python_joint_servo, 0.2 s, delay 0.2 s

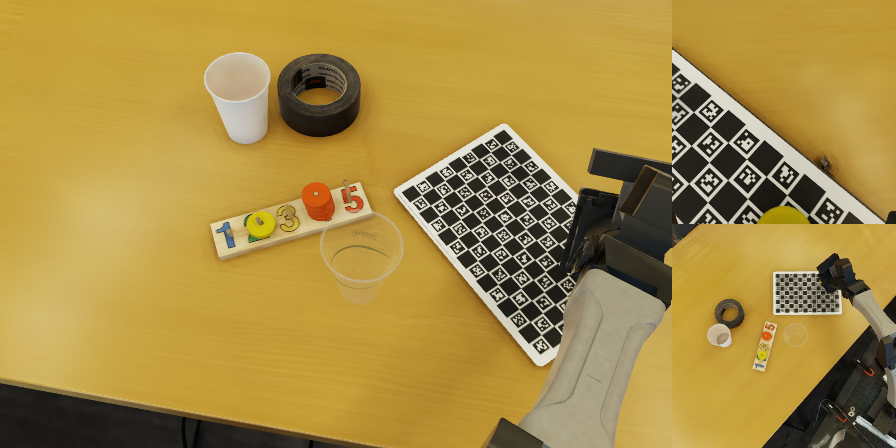R joints -30 136 118 -28 -9 -14, 529 -283 37, 68 -21 -71, -24 -97 6, 33. Camera 142 6 755, 50 4 -86, 6 -100 -1
arm.servo_j([-0.517, 2.365, 2.060, -0.492, -0.152, -0.236])
arm.gripper.move(0.033)

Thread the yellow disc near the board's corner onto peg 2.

arm.servo_j([-0.389, 2.196, 2.010, -0.469, -0.099, -0.180])
arm.gripper.move(0.000)
